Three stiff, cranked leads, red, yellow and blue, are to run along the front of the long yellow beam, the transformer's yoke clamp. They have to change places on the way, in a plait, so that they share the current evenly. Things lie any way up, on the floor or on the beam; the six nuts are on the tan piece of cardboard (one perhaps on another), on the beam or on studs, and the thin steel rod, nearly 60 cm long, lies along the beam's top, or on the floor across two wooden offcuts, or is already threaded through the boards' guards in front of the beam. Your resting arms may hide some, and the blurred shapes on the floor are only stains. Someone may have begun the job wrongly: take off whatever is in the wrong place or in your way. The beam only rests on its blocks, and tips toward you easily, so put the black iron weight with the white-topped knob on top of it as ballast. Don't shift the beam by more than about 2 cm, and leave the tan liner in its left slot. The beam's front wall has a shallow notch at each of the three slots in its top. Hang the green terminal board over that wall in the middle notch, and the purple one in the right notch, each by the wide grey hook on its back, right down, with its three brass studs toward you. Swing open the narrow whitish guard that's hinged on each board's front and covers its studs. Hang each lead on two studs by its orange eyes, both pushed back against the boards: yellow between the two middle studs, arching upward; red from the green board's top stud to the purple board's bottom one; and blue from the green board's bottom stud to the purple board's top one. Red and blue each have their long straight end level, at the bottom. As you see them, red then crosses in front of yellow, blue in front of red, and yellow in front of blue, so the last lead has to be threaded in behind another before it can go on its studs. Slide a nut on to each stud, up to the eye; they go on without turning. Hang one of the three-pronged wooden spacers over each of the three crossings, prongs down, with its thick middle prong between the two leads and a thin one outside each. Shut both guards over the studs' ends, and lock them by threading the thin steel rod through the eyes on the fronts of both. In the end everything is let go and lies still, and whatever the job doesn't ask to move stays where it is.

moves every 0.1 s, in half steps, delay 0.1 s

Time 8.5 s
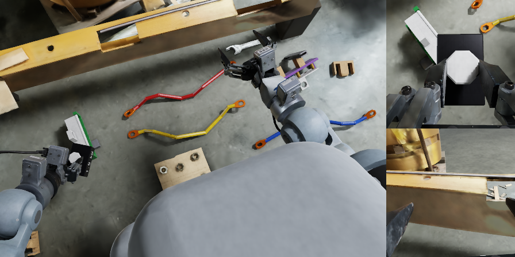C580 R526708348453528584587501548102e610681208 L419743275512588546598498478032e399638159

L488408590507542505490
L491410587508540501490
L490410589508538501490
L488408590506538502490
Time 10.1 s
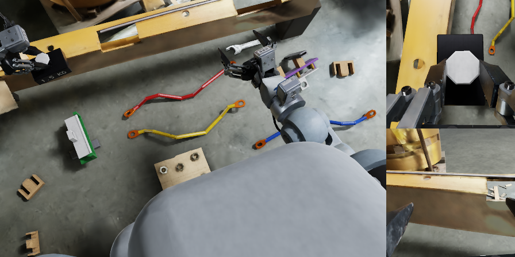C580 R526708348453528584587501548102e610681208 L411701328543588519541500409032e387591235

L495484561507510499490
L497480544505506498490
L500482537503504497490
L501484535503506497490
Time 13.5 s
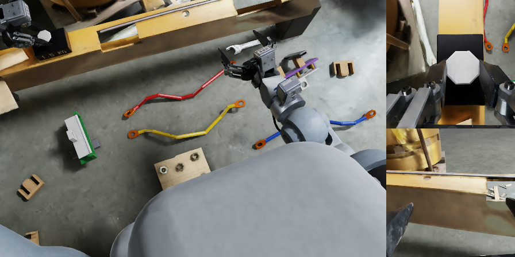C580 R526708348453528584587501548102e610681208 L409706344546587514529500404032e394600255

L501504498
L501504498
L501504498
L501504498
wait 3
L500502500500500500540
L500502500500500500540
L497504497499500502540
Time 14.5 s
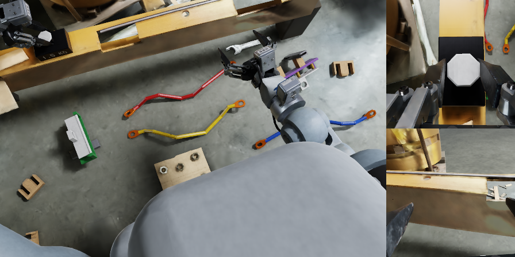C580 R526708348453528584587501548102e610681208 L410705345547587515529501404045e394600255

L495514485495500502522
L497514486496500500508
L499510491
L498506495
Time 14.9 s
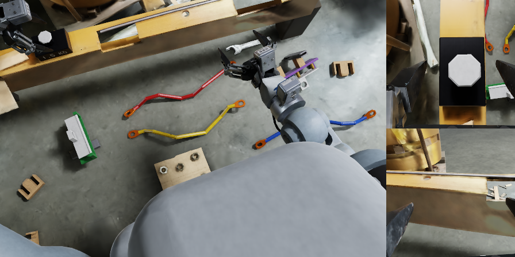C580 R526708348453528584587501548102e610681208 L410706344547587514529500404075e394600255

hold
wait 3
L484470496
L469438492
L465444479507492503500
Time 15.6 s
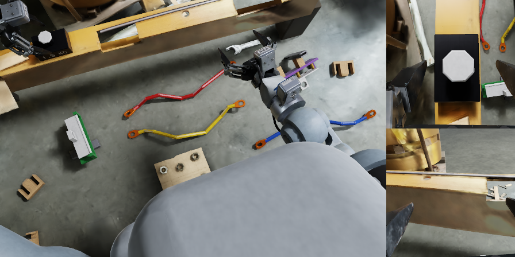C580 R526708348453528584587501548102e610681208 L409705343547587513529499404076e394599255

L476474462510484502500
L499512437508482501500
L514528439508482501500
L524534436509482499500
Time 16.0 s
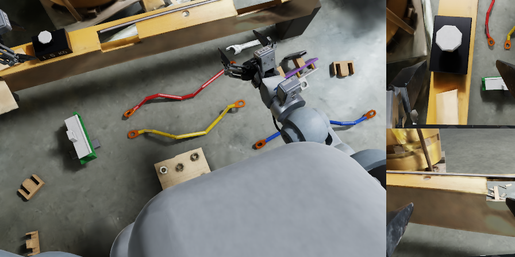C580 R526708348453528584587501548102e610681208 L402700335542587525540506409076e387594238

L521534437511480500500
L520534435510480502500
L522534435508480501500
L520532439509480499500
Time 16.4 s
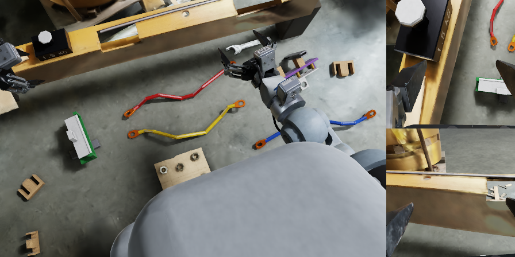C580 R526708348453528584587501548102e610681208 L403708323536586537554514417076e382596218

L518532438511480500500
L518532440511480500500
L519532441511480500500
L517532442511480500500
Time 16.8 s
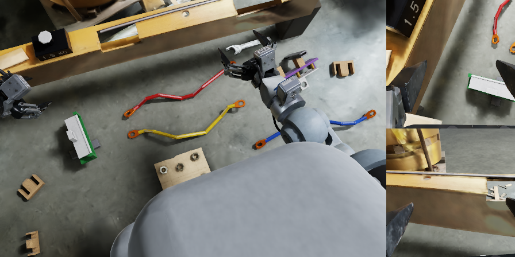C580 R526708348453528584587501548102e610681208 L404715311528583548566520427076e381606197

L519532443511480500500
L519534447509476499500
L519536452510474497500
L517542457510472497500
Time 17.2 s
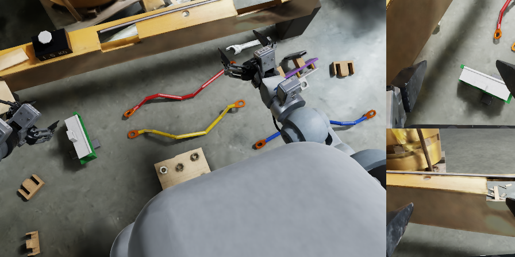C580 R526708348453528584587501548102e610681208 L405723299518580557576526440076e386623175

L513548462507468494500
L515558467503466493500
L513564473502466490500
L516564481500466489500
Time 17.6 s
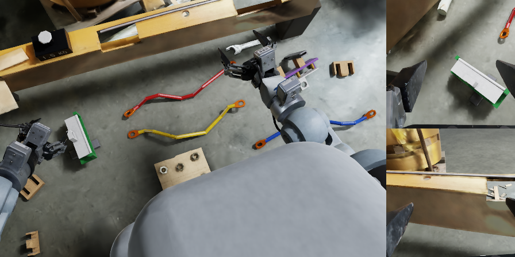C580 R526708348453528584587501548102e610681208 L407733292506577564589525461076e395637163

L510566487500464489500
L510566491501464487500
L508566490501462487500
L506566490500462489500e546572493
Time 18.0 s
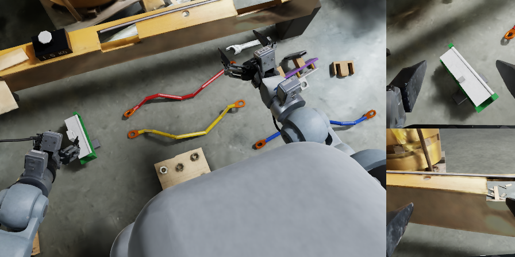C580 R526708348453528584587501548102e610681208 L408747289495576564597518486076e403650159

L508566490500462489500e546566497
L506566491500464489500
L508566490501464487500
L503562488500466489500
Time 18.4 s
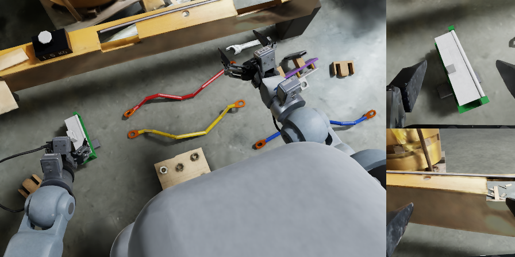C580 R526708348453528584587501548102e610681208 L410760287484577562599510512076e414665158

L504552491499472491500
L500540496500476494500e526532510
L498522499500486496500e503512510
L501520498499490497500
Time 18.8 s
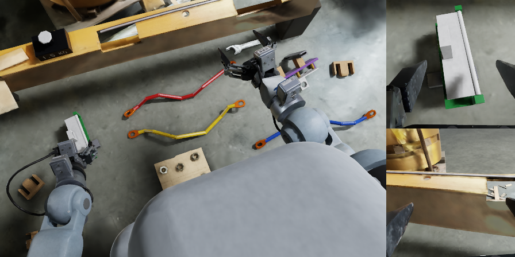C580 R526708348453528584587501548102e610681208 L411769285478578558595504531076e423674158

L499518497501488498500
L501522496500488496500
L499518497499490497500e503508508
L496514499501492498500e499506508
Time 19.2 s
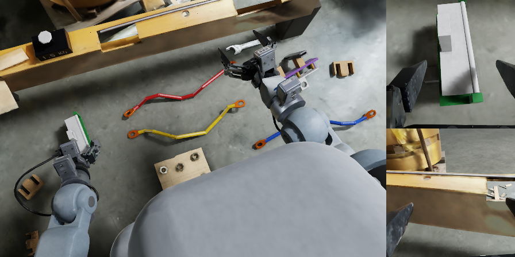C580 R526708348453528584587501548102e610681208 L411773285475579556593502538076e426677159

L500514500501492498500
L499514497499492497500
L500512500499492497500
L498506499
